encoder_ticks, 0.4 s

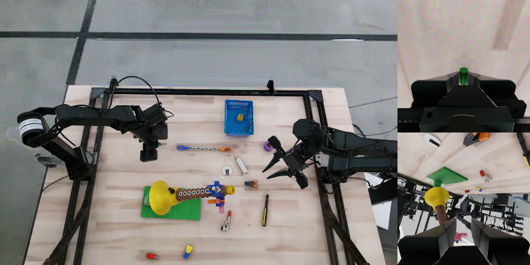R joints -16 44 20 -13 -39 -40, -33 -197 156, -42 79 -45, -79 -56 -24, 20. L joints 27 89 44 -32 5 21, 114 194 39, 3 -26 -96, 100 10 1, 11. Camera -296 25 1045, 42 0 -91, 1 -100 0
1862,2550,2279,1905,1610,1595,20,2353,3059,2551,1689,2099,2286,11

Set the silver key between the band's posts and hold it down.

1956,2825,2354,1986,1622,1448,20,2353,3059,2551,1689,2099,2286,0
